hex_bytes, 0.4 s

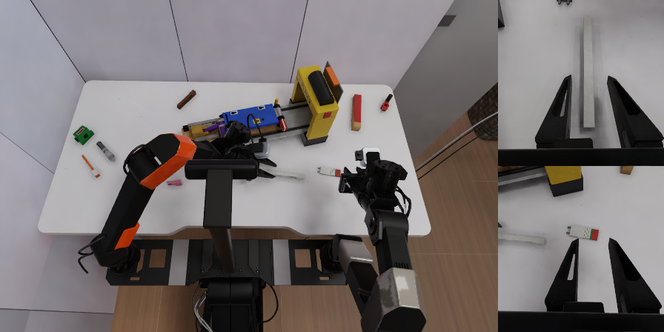R 298 732 367, 1 60 80, 100 0 -1, 30. L 95 863 427, 86 51 -10, -10 -3 -99, 36. Camera 896, 2 89 46, 100 -2 0

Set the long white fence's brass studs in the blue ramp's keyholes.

7F28078067FB7ED807B037FC7F087B7C47E47D89E1
